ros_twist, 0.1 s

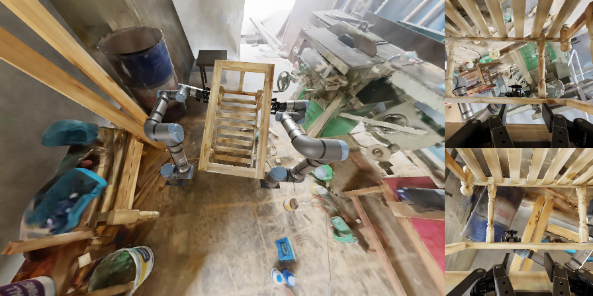R 509 -348 625, 14 96 -23, -92 5 -39, 55. L 599 79 643, -4 -97 -26, 93 -13 35, 57. Camera -329 -19 1390, 49 2 -87, 3 -100 -1

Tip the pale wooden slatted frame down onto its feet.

right_twist: {linear: {x: 0.038, y: -0.003, z: -0.019}, angular: {x: 0.03, y: 0.04, z: -0.03}}
right_gripper: {position: 0.056}
left_twist: {linear: {x: 0.038, y: -0.008, z: -0.026}, angular: {x: 0.00, y: 0.00, z: 0.00}}
left_gripper: {position: 0.057}
